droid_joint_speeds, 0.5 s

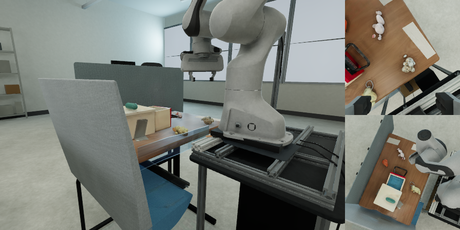R joints -21 -26 -8 -171 -5 136 55, 248 -130 214, -12 7 -99, -56 -83 1, 78. Camera -238 576 229, 68 -70 -22, -72 -70 0

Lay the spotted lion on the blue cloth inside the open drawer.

[0.07, 0.73, -0.02, -0.03, 0.39, 0.85, -0.29, 0.00]
